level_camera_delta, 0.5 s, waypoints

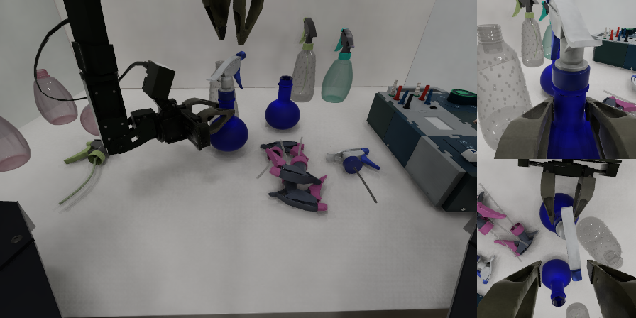R -12 74 453, -6 100 5, -66 -8 74, 44. L -29 218 451, 81 6 58, 58 -1 -82, 28. Camera 310, -1 60 80, 100 1 0

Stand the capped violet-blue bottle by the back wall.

R512512505511523516501 L421473510501483499472
